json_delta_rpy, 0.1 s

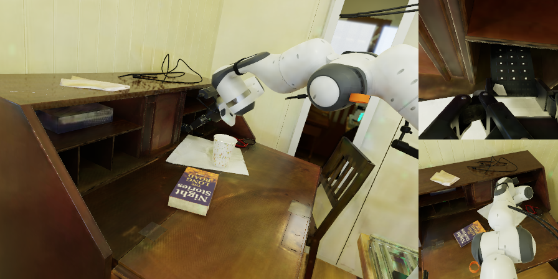R 795 -402 57, 71 4 -71, 6 -100 0, 52. Camera 349 596 410, 31 -89 -34, -90 -39 19

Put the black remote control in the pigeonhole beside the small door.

{"arm": {"position": {"x": 1.1, "y": 0.0, "z": -3.4}, "grip": 0.13}}
